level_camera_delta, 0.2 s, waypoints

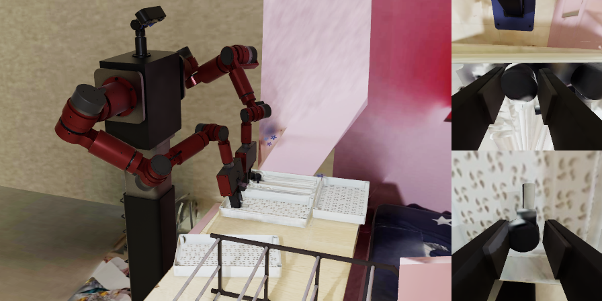R 40 824 1707, 20 98 4, -34 11 -93, 35. L 83 822 1896, 1 100 0, 33 0 94, 33. Camera 851, 0 34 94, 100 0 0

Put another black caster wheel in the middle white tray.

R500500500500500500495 L500500500500500500494
